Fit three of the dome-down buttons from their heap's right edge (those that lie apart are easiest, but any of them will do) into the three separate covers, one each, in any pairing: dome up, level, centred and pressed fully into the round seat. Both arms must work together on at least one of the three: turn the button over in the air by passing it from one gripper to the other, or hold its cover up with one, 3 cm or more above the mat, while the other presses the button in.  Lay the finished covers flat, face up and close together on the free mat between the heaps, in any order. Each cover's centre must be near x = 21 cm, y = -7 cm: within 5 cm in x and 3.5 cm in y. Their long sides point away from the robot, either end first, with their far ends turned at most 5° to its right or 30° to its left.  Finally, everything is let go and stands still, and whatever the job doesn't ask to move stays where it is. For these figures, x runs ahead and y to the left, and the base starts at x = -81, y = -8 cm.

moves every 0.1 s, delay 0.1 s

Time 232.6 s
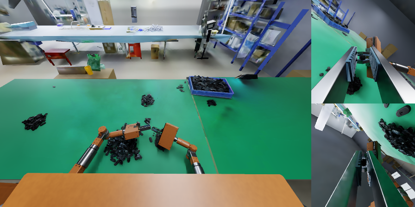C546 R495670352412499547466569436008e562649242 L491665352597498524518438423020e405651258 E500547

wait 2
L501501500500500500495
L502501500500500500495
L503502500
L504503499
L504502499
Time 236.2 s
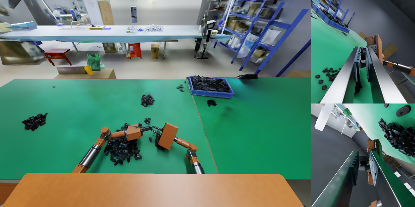C546 R495670352412499547466569436017e563649242 L495667351597498524518439423008e407651258 E500547

R511505498501499492507 L489501500499498508500
R509503499501500494500 L491501500500499505500
R509505499500500492500 L492504499500499506500
R510508498500498488500 L490508500500498510500
R511507498501498488500 L490508499500498510500
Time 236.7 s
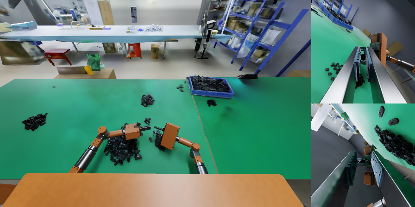C546 R500673351412513545478574436024e567650240 L490668352595512528529441425008e402651255 E500547

R511507498501499487500 L490509498499498510500
R512508498501499486500 L489510499499497511500
R510507498501499488500 L491509499500498510500
R510508498501499488500 L492509499500498510500
R511508498501498486500 L491511499500498511500
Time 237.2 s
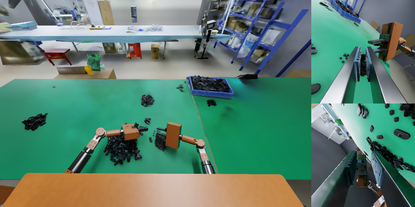C546 R505677350416533544498578437024e573652240 L485673351590530532543447427008e398652252 E500547

R510507499501499487500 L492510498500498509500
R510507499501499488500 L492510499499498509500
R510508498500498487500 L492511499499498511500
R510507498500499488500 L493510500500498510500
R509506499501499488500 L493510499500498509500
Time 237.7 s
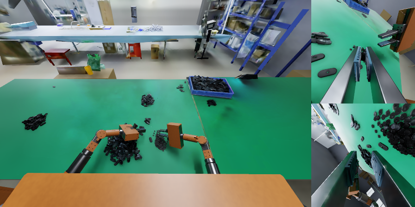C546 R511681349425552542518576438024e577652241 L480679351581547535556456430008e397652251 E500547

R510508498501498486500 L492512499500497511500
R509507499501499487500 L493510499500497510500
R508507499501499488500 L494510499499498509500
R509508498501498487500 L493512500499498510500
R509507498501499488500 L494511500500498510500
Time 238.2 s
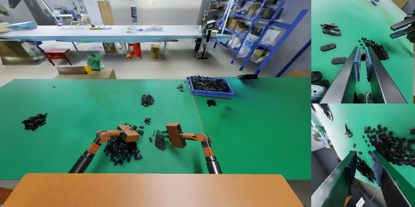C546 R516686348439568541538570439024e579653243 L475685351568562538567467433008e400652249 E500547

R508507498501499488500 L494511500500498510500
R508508498501498487500 L493512500499498510500
R507507499501498488500 L494511500499498509500
R507507499501499488500 L495510500500498509500
R506507498500499488500 L495510501500498509500
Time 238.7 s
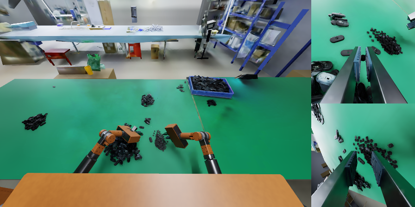C546 R521690347456580540555560441024e579652246 L471690351554574540574480436008e405653249 E500547

R505506499500499490500 L496510501499498508500
R504505500501499493500 L497508500499498506500
R504505499501499492500 L498506501500498506500
R504505499500499491500 L497507501500498507500
R503504499500499491500 L498507501500499507500
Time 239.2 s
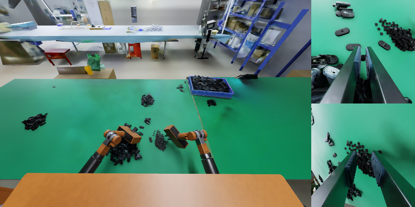C546 R524693346469586540565550443024e578652248 L469695351542581541579490439008e410653250 E500547

R503504499501499492500 L498507501500499506500
R501502499501499495500 L499504501500499504500
R502503500500499493500 L500504501499499504500
R502503500500499491500 L500505502499499505500
R501502500501499492500 L500504502500499505500
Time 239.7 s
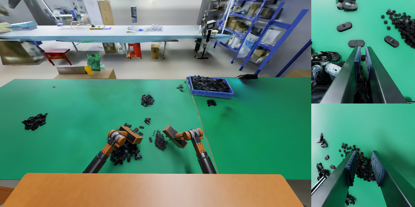C546 R526694346482590541573540444024e575652250 L468698352533585541581497441008e413653251 E500547

R501502499501499492500 L500504502500499504500
R500502499500500494500 L500503501
R499501500500499493500 L500502502
R501502500500499490500 L501502503
R500502500501499489500 L501502503
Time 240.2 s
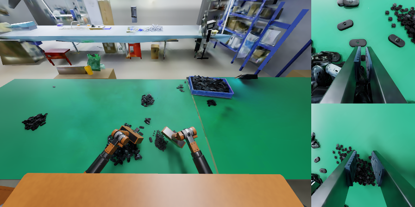C546 R527695346495591541579529445024e572651253 L468699353529586541581500442008e415653252 E500547

R499501500501499492500 L501502503
R499501499500499491500 L501502503
R500502500500499488500 L500502503
R499501500501498488500 L501502503
R499502500501498487500 L501502503
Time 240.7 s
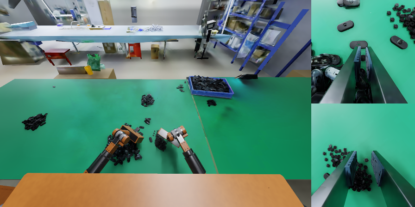C546 R527696345512590542584513447024e567649256 L468700354529586541581500442008e415652253 E500547

R499503500501498486500 L501502503
R498502500501498488500 L501502502
R498501500500499494500 L500502501
hold
hold
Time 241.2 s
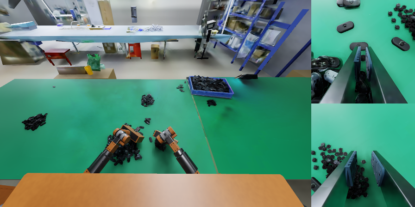C546 R527697345526587543586499449024e563647259 L469701355529586541581500442008e416652255 E500547

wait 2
R500504500 L501502503
R500507500 L502503506
R500507500 L502504506
R500507500 L502504506
R500507499 L501503505
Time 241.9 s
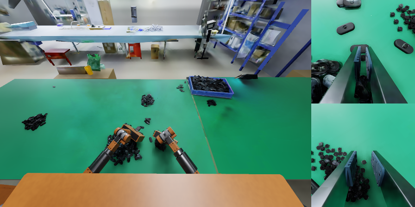C546 R527699346526587543586500449024e563647259 L469702357529586541581500442008e416652256 E500547

R501505499 L501502504
R501504500 L501502504
R500505500 L501503504
R500505500 L500503504
R500504500 L501502503
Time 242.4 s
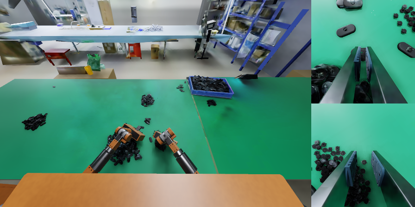C546 R527702345526587543586500449024e563647259 L470703360529586541581500442008e417651258 E500547

R500504500 L501502503
R500504500 L501502503
R501504500 L500502503
R500504500 L501502503
R500505499 L501503503
